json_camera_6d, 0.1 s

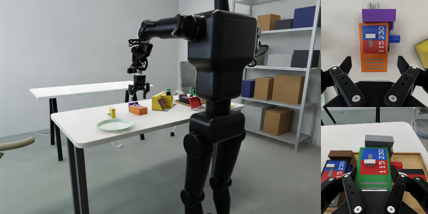R 292 -123 1718, -43 40 81, 85 -12 51, 69. L -137 -46 1395, -6 95 31, 77 -16 62, 85. Camera 369, 0 -97 -23
{"right": {"position": [0.292, -0.123, 1.718], "rotation": [-0.301, -0.909, 0.288, 0.853, -0.122, 0.508], "gripper": 0.069}, "left": {"position": [-0.137, -0.046, 1.395], "rotation": [-0.637, -0.278, 0.719, 0.769, -0.157, 0.620], "gripper": 0.085}}

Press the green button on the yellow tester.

{"right": {"position": [0.294, -0.103, 1.724], "rotation": [-0.300, -0.907, 0.295, 0.860, -0.123, 0.495], "gripper": 0.029}, "left": {"position": [-0.135, -0.048, 1.396], "rotation": [-0.631, -0.282, 0.723, 0.773, -0.154, 0.615], "gripper": 0.086}}
